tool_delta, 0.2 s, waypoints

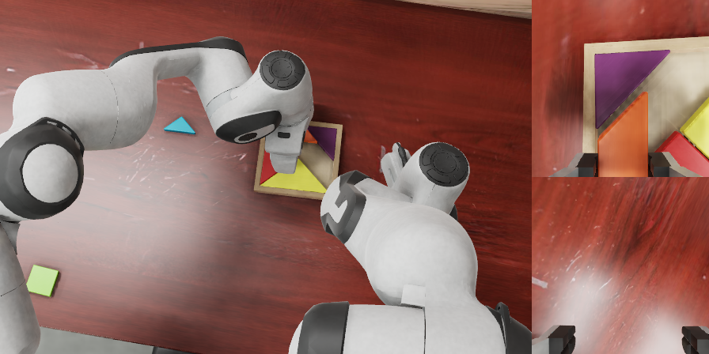R 240 1124 319, -1 100 1, 24 1 -97, 76. L 53 1187 516, 10 99 7, -13 8 -99, 33. Camera 1226, 0 94 33, 100 0 0

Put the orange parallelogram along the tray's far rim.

R500500501500500500499 L503497509500500498494
